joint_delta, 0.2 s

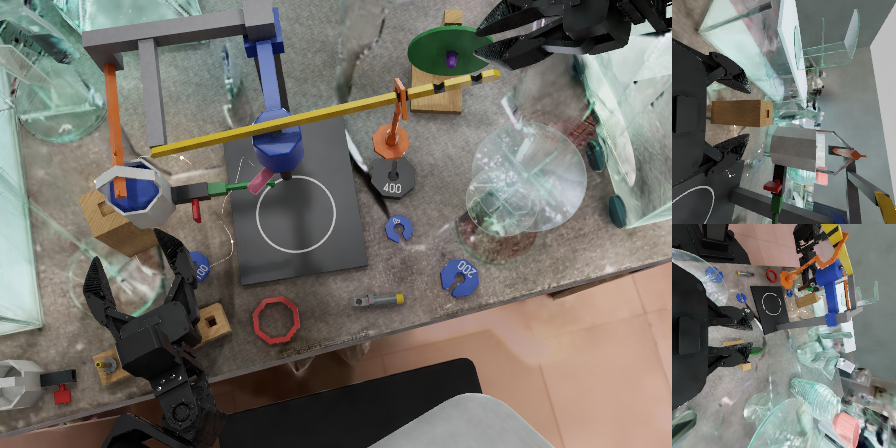R joints -48 -54 28 -98 -20 47 73, 537 -244 265, 25 65 -71, 93 -37 -1, 23. L joints 22 36 -25 -126 27 2 53, 428 245 135, 95 24 -21, 24 -97 0, 78. Camera 200 16 977, 22 -5 -97, -23 -97 0

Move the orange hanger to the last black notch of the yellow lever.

R741469279320339511339501 L500500500500500500500501
